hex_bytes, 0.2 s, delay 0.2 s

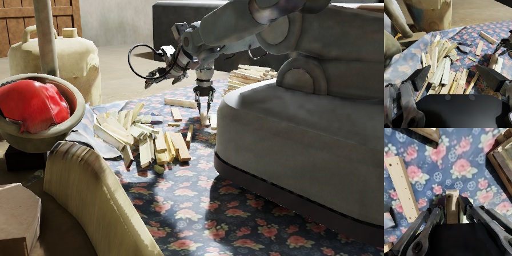R 52 498 1580, 0 99 11, 100 0 5, 31. L -108 299 1235, -46 60 66, 81 -1 58, 101. Camera 515, 0 34 94, 100 0 0

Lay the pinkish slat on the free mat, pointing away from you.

8047FF7548047F2803FFF800800800800800800000
